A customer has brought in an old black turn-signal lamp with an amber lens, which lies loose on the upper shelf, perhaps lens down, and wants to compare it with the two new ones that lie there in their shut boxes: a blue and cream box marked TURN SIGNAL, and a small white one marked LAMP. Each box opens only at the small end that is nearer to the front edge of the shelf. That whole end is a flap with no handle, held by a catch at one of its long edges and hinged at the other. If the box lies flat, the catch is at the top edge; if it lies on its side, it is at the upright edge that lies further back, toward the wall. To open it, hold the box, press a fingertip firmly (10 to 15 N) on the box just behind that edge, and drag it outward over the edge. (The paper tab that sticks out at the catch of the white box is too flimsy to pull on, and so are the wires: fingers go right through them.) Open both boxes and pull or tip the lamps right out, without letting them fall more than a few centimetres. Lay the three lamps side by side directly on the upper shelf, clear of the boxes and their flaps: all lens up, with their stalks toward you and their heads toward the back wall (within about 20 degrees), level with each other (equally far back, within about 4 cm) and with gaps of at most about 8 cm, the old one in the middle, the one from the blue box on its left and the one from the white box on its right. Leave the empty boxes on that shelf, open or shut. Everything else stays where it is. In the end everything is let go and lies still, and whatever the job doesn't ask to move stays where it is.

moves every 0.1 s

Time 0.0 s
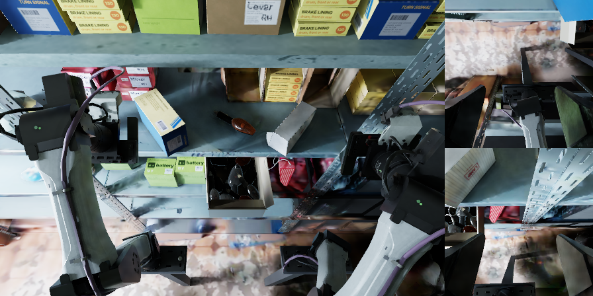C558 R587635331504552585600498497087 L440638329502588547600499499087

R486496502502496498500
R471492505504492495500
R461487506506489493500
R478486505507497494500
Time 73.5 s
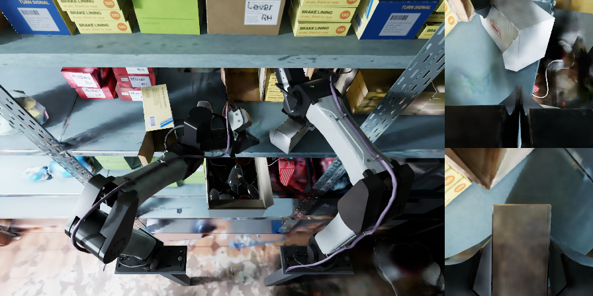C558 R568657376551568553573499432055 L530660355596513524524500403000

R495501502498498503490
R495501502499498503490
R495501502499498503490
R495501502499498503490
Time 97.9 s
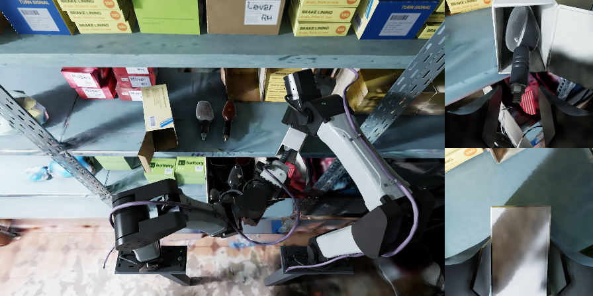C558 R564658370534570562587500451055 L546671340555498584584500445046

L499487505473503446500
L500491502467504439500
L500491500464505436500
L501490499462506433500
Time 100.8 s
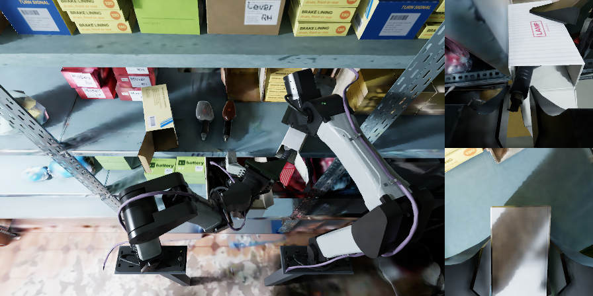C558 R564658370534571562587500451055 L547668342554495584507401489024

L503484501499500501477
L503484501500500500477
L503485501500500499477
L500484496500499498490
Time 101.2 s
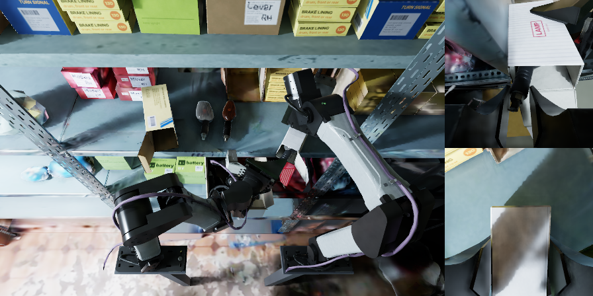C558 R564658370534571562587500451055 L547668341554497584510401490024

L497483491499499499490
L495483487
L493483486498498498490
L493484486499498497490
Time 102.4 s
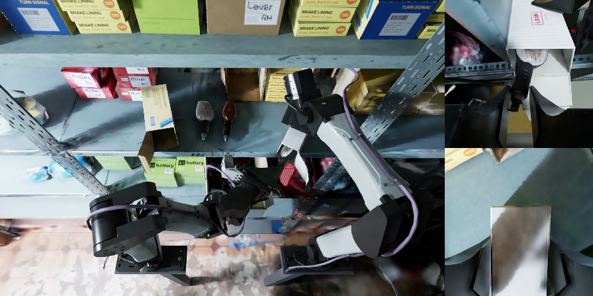C558 R564658370534571562587500451055 L543667335554503584515401494023

L498483496501498495490
L498483496501498495490
L498484497501498495490
L498485498501498495490
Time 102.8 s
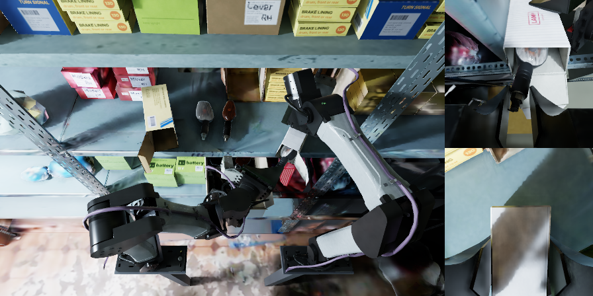C558 R564658370534571562587500451055 L543666335553503585515401494023

L499488499501499496490
L500492500500500497490
L500494500
L501496501
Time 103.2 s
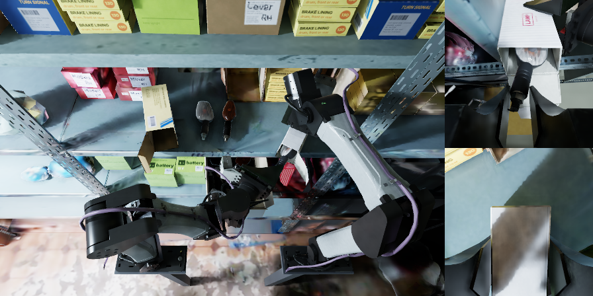C558 R564658370534571562587500451055 L543663334553501585512401494023

L501497501
L501497501
L501498501
L501498501
L501498501
L501498500
L501498500
L501498500
L501498500
L501498500
L501498500
hold
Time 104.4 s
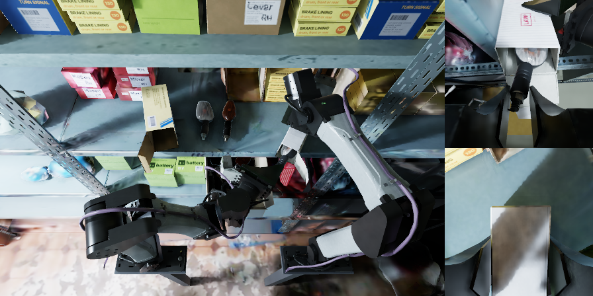C558 R564658370534571562587501451055 L543663334553501585511401494023

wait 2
L502504504499500497490
L505508508498500494490
L508512511497500492490
L509516514497500491490
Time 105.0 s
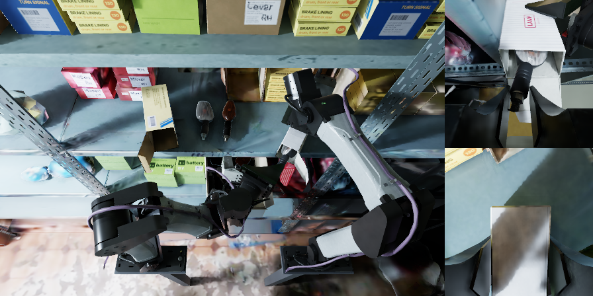C558 R564658370534571562587501451055 L544665336552501585508400496023

L506511510498501492490
L504503506499501493490
L502498503501501495504
L502497503502501496500
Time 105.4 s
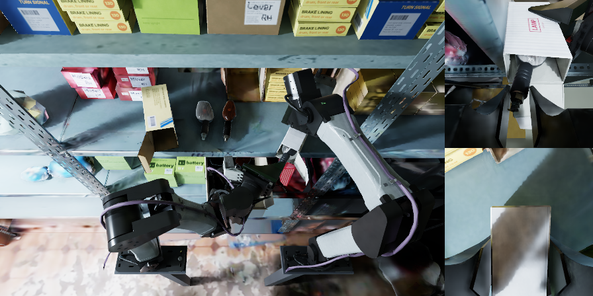C558 R564658370534571562587501451055 L545665338552499586502400498023

L502498503503501497514
L502499503503501498511
L505503507502501500508
L507511511501501503500
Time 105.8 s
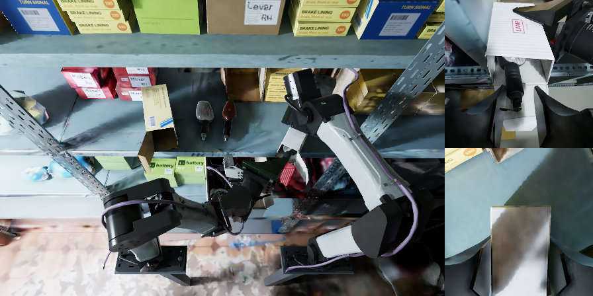C558 R564658370534571562587501451055 L546660338551493586494400495035

L510515514500501505500
L510517514500502506500
L508518509499502506500
L505520505499502507500
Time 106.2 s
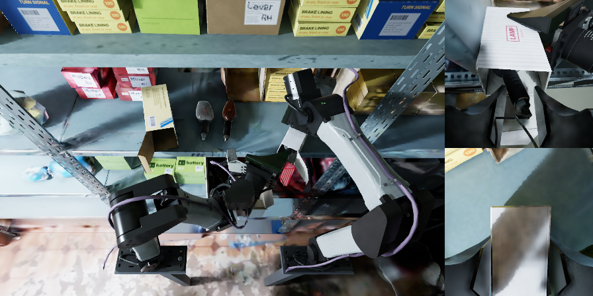C558 R564658370534571562587501451055 L548659342551491586493400494035

L504522502499502507500
L503523502499502508500
L503523502499502508465
L503523502498501507465
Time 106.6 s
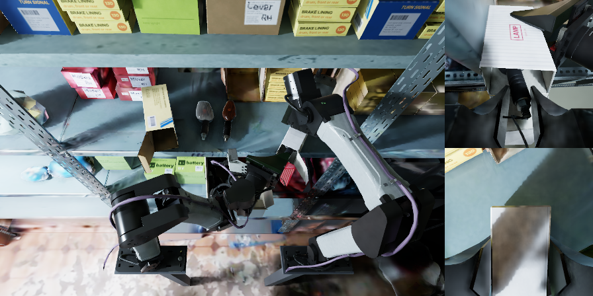C558 R564658370535570562587500451055 L548660342552492585494400494025

L502518501499501506475
L500514501499501505476
L499509501500500503478
L499506500500500502479
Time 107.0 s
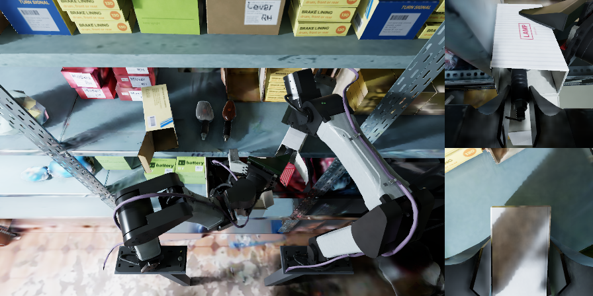C558 R565658370535570562587500451055 L549663342553494585498400495021

L498505500500499502479
L498502499500500501479
L498502499
L498502499
L495500494499500501490
L492499489
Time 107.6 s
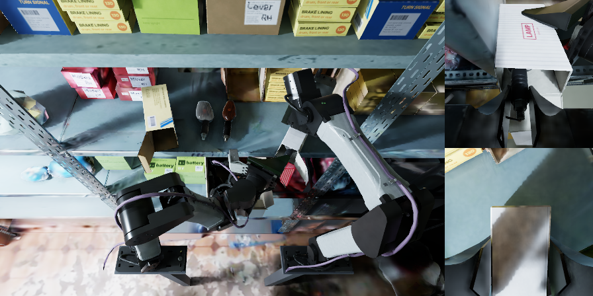C558 R565658370535570562587500451055 L549664342553495584498400495021

L490497486498499502490
L490495486
L491494488498498501490
L494494492
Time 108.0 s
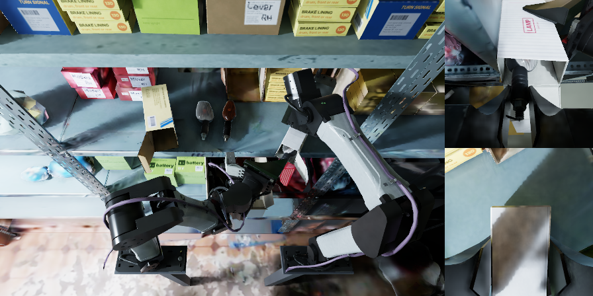C558 R564658370535570562587500451055 L546664339554497584501400496021

L494494493
L494493492498498499490
L492492490498498499490
L492492490498498499490
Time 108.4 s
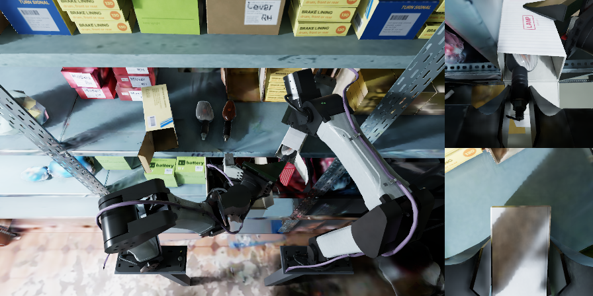C558 R564658370535570562587501451055 L545664337555498584503400496021

L494492492498498498490
L495492495499497498490
L496492497499497497490
L496492497499498497490
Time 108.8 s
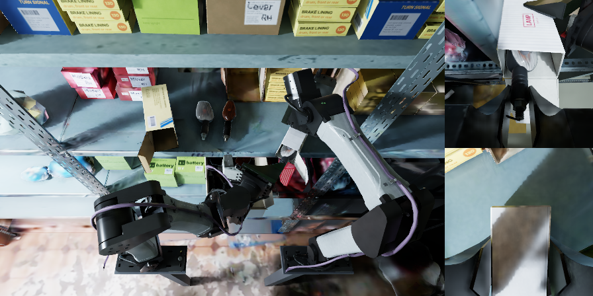C558 R564658370535570562587501451055 L544664336554499584503400497021

L497492498499498497490
L497492498499498497490
L497492498499498497490
L497493499499498497490
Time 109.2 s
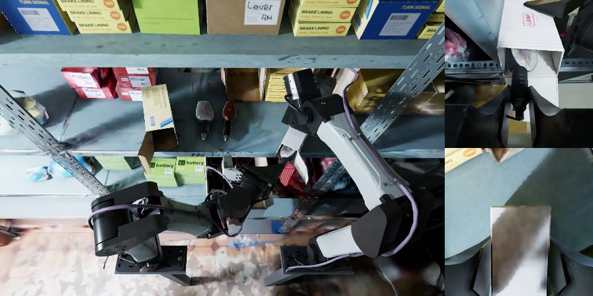C558 R564658370535570562587501451055 L544663335554500584504400498021

L498493501500499496490
L498494502500499497490
L499495502500499497490
L499495501
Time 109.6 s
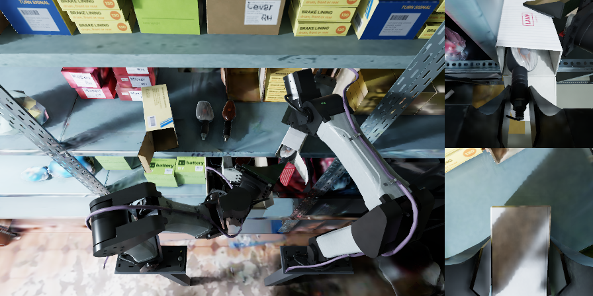C558 R564658370535570562587501451055 L544663335553500584503400498021

L499495501
L499495501
L499496501
L499496501
L499496501
L500496501
L500496500
L500496500
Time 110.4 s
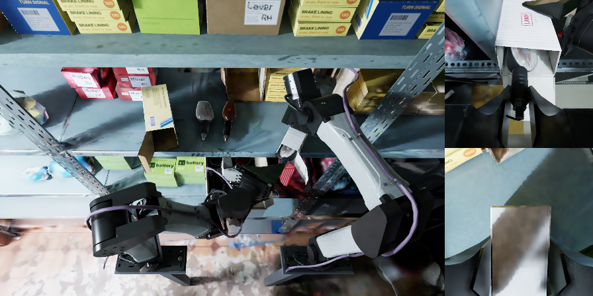C558 R564658370535570562587501451055 L544663335553500585502400498021

L500497500
L500498501
hold
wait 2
R504499507 L496499492501500501490
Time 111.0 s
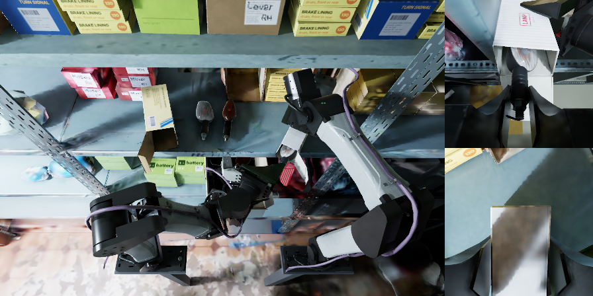C558 R564658370535570562587501451055 L544662335553499585501400498021

R507499513 L492498485
R510498519 L487499479500500503490
R513498524 L486502477500500504490
R510499519 L487508476500500507490
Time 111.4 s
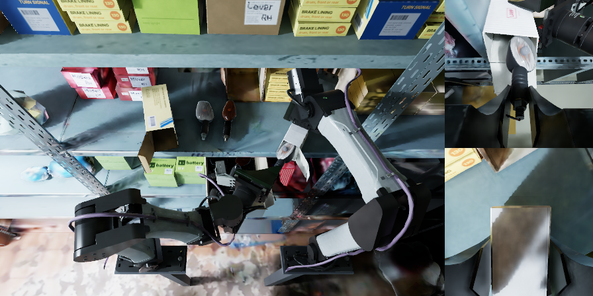C558 R567658373535572561586501450055 L539657330551495586496400497021

R507501513 L489514475499501510490
R504501510 L491516484501499517490
R504501509 L491518494504497525490
R503501509502499499532 L492522502505494532490
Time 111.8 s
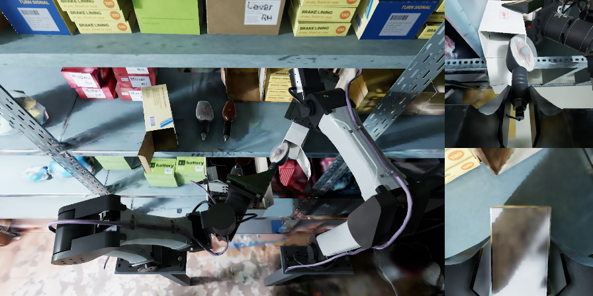C558 R567658374535572560587500450056 L534654326547495588500400495021

R503501509502499499532 L494522504506494536490
R503500509502499499528 L496519504506494537490
R501489509506499500500 L498514504506495536490
R499489509506499501500 L497512504506495536490
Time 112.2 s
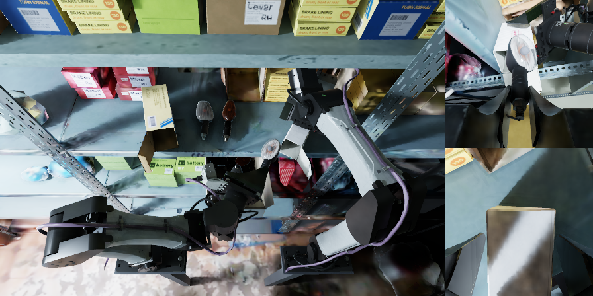C558 R568661374536573558587496451086 L530655329538500592524404490021

R500489509506500501500 L496512505506495536490
R499479507511500499500 L497513512506495536490
R497469505515500496500 L498513519505495536490
R496461499519500493500 L500514531503495536490
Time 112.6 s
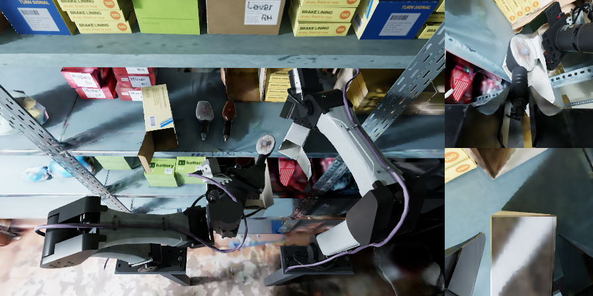C558 R568660375536571561587497451086 L527653333530501595546412486021

R496453494522501491500 L501518541501494536490
R499455494520502493500 L504522534499496532490
R501456493521503492500 L506524532498498531490
R501459491522503491500 L508524534497500531490
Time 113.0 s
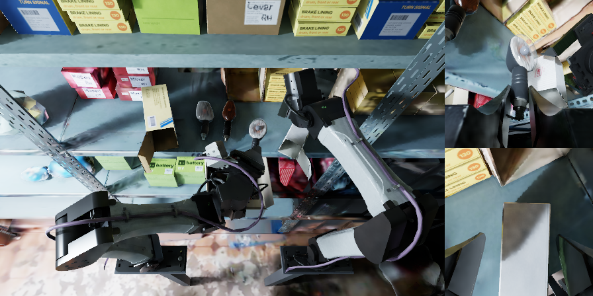C558 R566651373540558571588498453086 L525653346517503599564424491021

R499465490519503492500 L509521531497501528490
R502468495516503495500 L509521533496501529490
R505472499513504498500 L510521533496501529490
R505479500509504499500 L510521532496501527490
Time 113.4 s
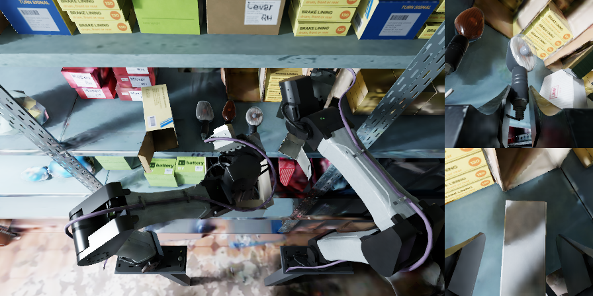C558 R565647372542549576588497453086 L524653356510504599575434496021

R504482498508503499500 L509525528495502525490
R503482498507503500500 L509527523495503523490
R502483498507502500500 L510527521495503520490
R502485498506502500500 L510526518495503518490
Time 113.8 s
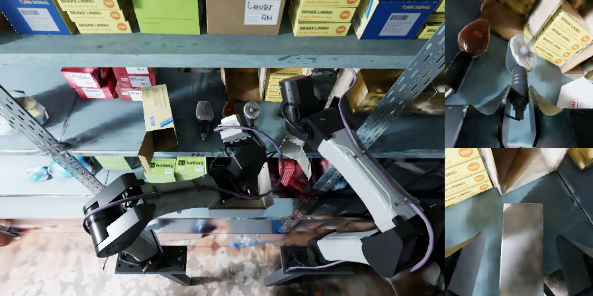C558 R565645372544546577587497452086 L524656364503506600585447500021

R501487499505501501500 L510521513496504515490
R501493499503501500500 L510519510496505511490
R500497500 L511520508497506509490
L511521508497506508490
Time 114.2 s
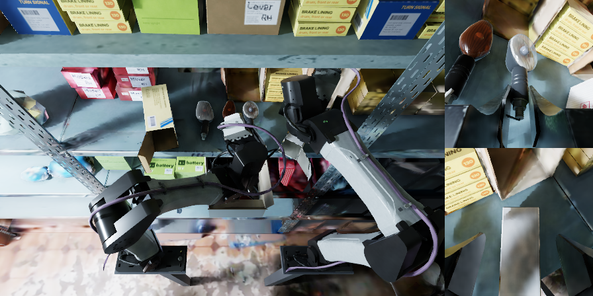C558 R566643371545543578587499450086 L524658367502506600587451501021

L512524507496506508490
L511525506496505508490
L510526506496505508490
L509524505496505508490
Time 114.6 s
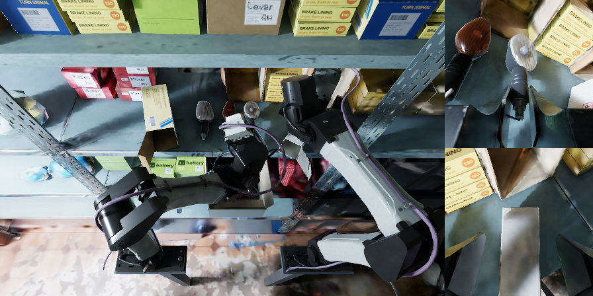C558 R566643371545543578587499450086 L525660368502506600587451501021

L508522504496505508490
L508521503496506508490
L508522503495506508490
L508523503495506509490
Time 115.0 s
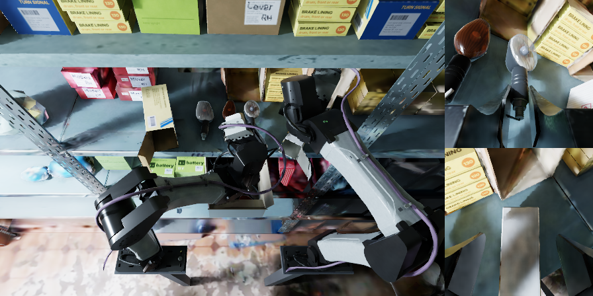C558 R566643371545543578587499450086 L525660368503505600587450500021

L507523502495505509490
L507521501495505508490
L505515500496504506490
L502509500498502504490
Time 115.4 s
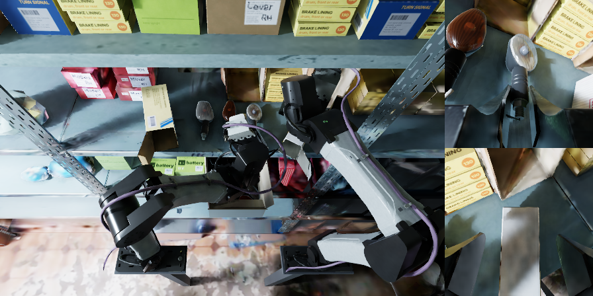C558 R566643371545543578587499450086 L527663369506508600589454498021

L500508500498501504490
L500508499498501504490
L500507499498500503490
L500507499498500503490
L500507499498500503490
L500507499498500503490
L500507499498500503490
L500506499
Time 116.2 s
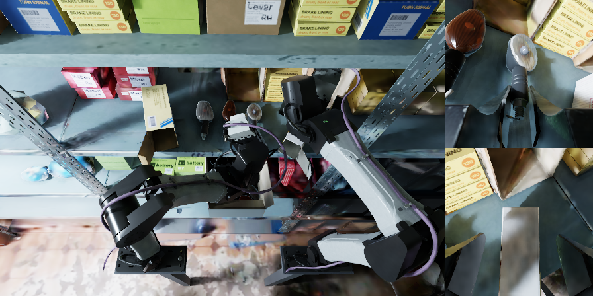C558 R566643371545543578587499450086 L527663369506508599589455498021

L500505499
L500505499
L500505499
L499505499
L499505499
L499505499
L499505499
L499505499
L499504499
L499504499
L499504499499500501514
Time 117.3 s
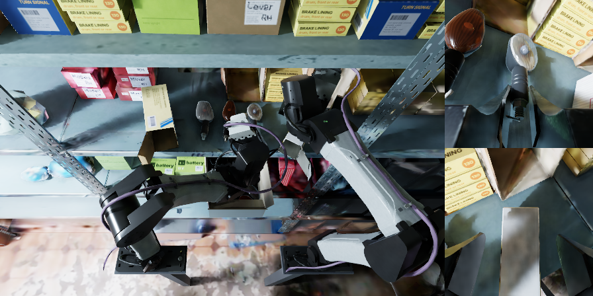C558 R566643371545543578587499450086 L527664369507509599589455498021

L499504499499500501511
L499503500500500501509
L498499500
L497500500
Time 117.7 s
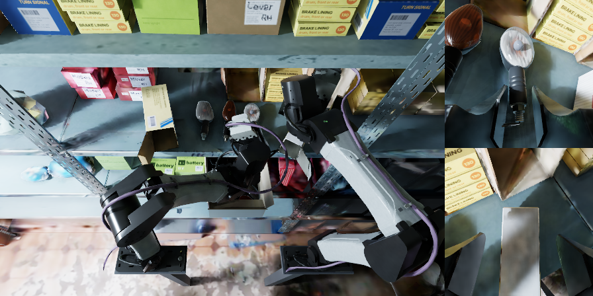C558 R566643371545543578587499450086 L528664369508510599590457497030

L497499500
R499498490500496500500 L497499500
R499495479501492500500 L497500500
R500492468502488499500 L497498495
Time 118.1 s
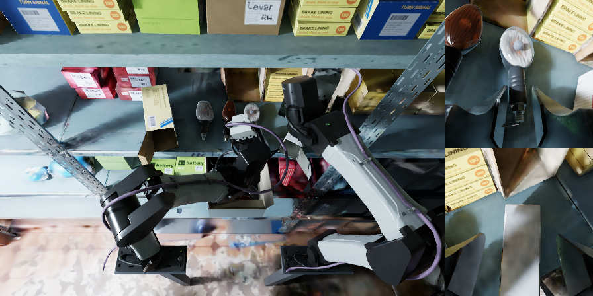C558 R565641369541543581589500454086 L528664368508510599590457497030

R503493462502487499500 L497497489
R502495463501487498500 L497493482
R501500466500486497500 L495490476500499501500
R500505466498486495500 L495482468499499504500
